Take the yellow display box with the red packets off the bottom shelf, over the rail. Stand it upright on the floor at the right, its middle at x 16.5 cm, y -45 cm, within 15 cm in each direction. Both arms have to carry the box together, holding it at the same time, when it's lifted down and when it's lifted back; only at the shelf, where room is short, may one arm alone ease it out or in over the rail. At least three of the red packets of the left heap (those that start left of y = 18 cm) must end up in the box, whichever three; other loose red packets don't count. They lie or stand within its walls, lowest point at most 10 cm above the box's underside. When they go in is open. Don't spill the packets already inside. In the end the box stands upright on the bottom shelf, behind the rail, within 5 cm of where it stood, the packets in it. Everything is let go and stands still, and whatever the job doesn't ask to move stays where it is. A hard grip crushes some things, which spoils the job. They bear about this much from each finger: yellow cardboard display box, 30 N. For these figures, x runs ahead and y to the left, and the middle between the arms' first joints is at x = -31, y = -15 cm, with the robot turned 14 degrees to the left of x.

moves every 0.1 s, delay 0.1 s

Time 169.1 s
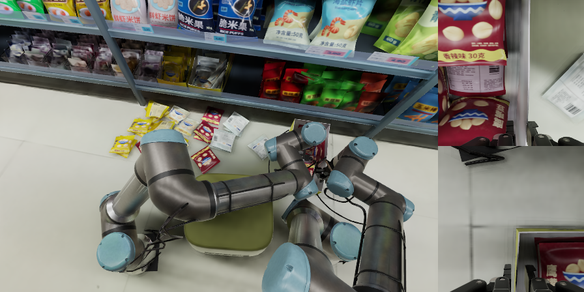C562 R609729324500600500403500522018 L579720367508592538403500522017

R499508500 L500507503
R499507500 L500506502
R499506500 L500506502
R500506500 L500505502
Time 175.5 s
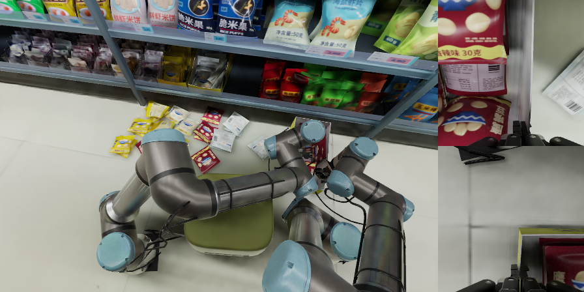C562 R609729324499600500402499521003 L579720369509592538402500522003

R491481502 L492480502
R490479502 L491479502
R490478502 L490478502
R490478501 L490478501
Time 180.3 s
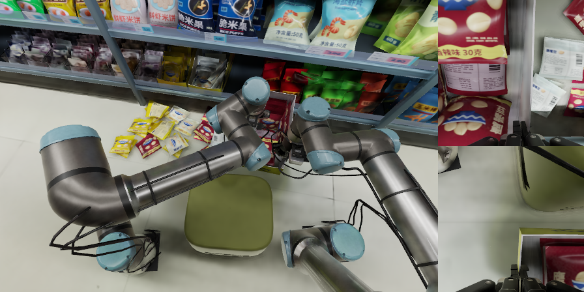C562 R559692335499600500402499521003 L529683379509592538403500522004

R479490504 L478490505
R479489504 L478490505
R478489505 L477490505
R482492504 L481492504
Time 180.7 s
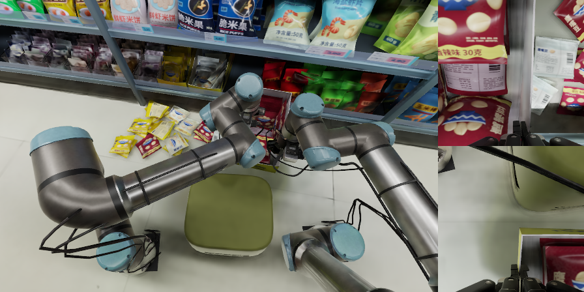C562 R554690336499600500402499521003 L525681380509592538403500522004

R482492504 L481492504
R482492504 L481492504
R481491504 L480491504
R480490504 L479491505
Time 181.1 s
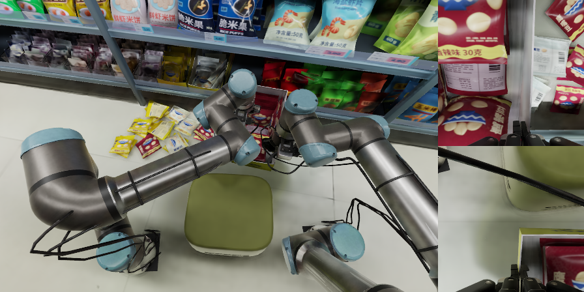C562 R549687337499600500402499521003 L520678381509592538403500522004

R479490504 L478490505
R479490505 L478490505
R479490505 L477490505
R483492504 L481492504
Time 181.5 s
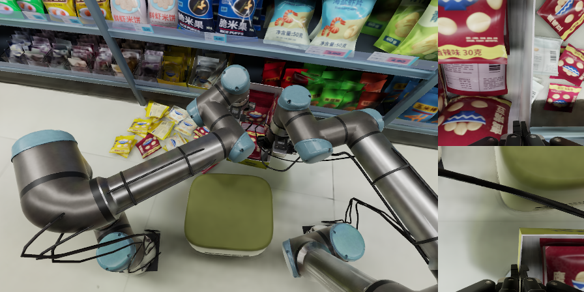C562 R544685338499600500402499521003 L515676383509592538403500522004

R483492504 L481492504
R482492504 L481492505
R481492505 L480492505
R479491505 L479492506
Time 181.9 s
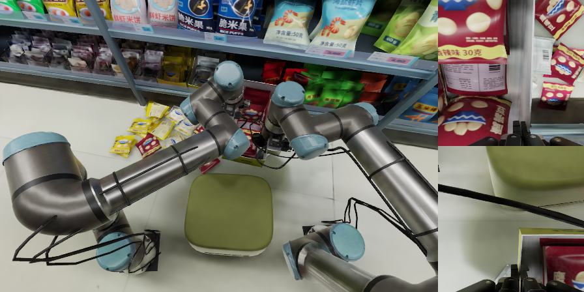C562 R540683339499600500402499521003 L511673384509592538403500522004

R479491506 L478491506
R478491506 L477491506
R478491506 L477491506
R483493505 L481493505
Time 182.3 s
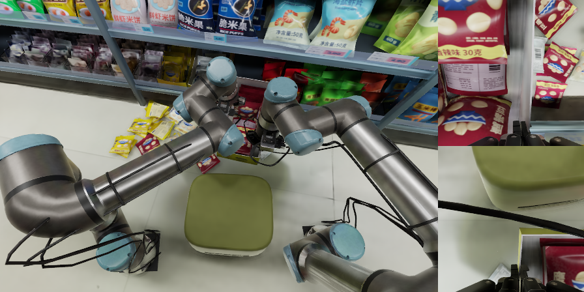C562 R535680340499600500402499521003 L506671385509592538403500522004

R484494507 L483494508
R485495510 L484495511
R484495513 L483496514
R484495515 L483495516
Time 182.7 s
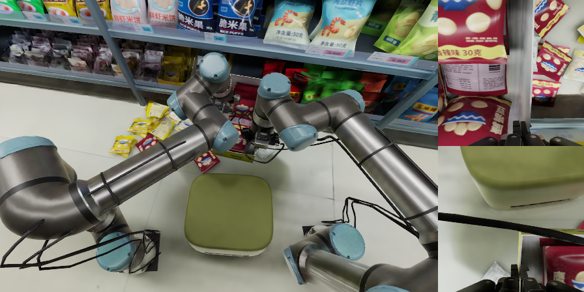C562 R531678342499600500402499521003 L501669387509592538403500522004

R483495516 L482495517
R483496517 L482495518
R485497515 L484497516
R490498517 L489498518
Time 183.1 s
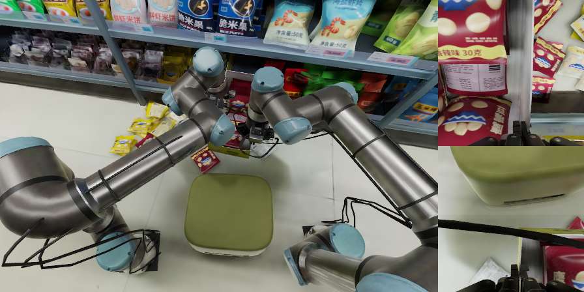C562 R527677346499600500402499521003 L497668390509592538403500522004

R495499519 L495500520
R499500521 L499501523
R502501523 L501501525
R503501525 L502502525
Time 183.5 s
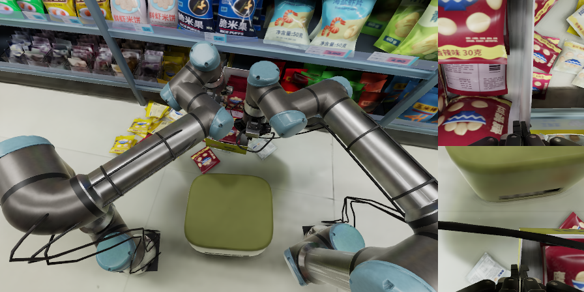C562 R525676350499600500402499521003 L496667395509592538403500522004

R504502525 L503502526
R504502525 L503502526
R504502520 L502502521
R504502520 L503503521
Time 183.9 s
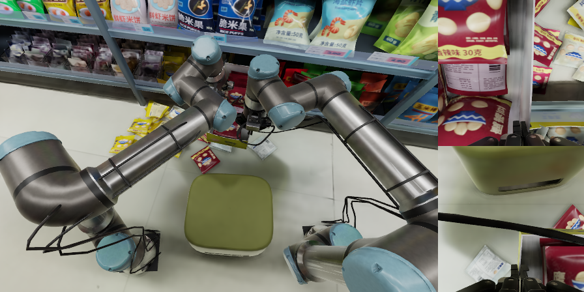C562 R526676356499600500402499521003 L496667400509592538403500522004

R504503521 L503503521
R504503522 L503503523
R505503524 L504504524
R505503524 L504504525
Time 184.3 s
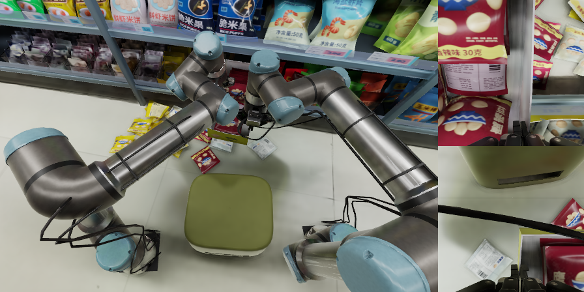C562 R527676361499600500402499521003 L497667405509592538403500522004

R505503523 L504504524
R504503522 L504504523
R504503521 L503504521
R503503516 L502503516
